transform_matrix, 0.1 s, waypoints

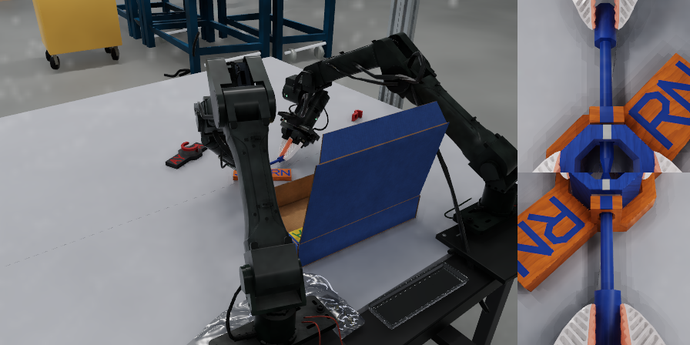R 470 -80 26, -11 69 -72, 99 16 1, 13. L 454 20 29, 11 -70 -71, -99 -15 0, 44. Camera -404 589 625, 71 -48 -51, -56 -83 0
right matrix: -0.121 0.987 -0.108 0.470 0.709 0.162 0.687 -0.080 0.695 0.007 -0.719 0.026; gripper: 0.013
left matrix: 0.107 -0.988 0.109 0.454 -0.697 -0.153 -0.701 0.020 0.709 -0.001 -0.705 0.029; gripper: 0.044

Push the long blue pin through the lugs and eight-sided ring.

right matrix: -0.104 0.989 -0.103 0.467 0.712 0.147 0.687 -0.070 0.695 -0.002 -0.719 0.025; gripper: 0.000
left matrix: 0.112 -0.987 0.113 0.453 -0.700 -0.159 -0.696 0.020 0.705 -0.001 -0.709 0.029; gripper: 0.033
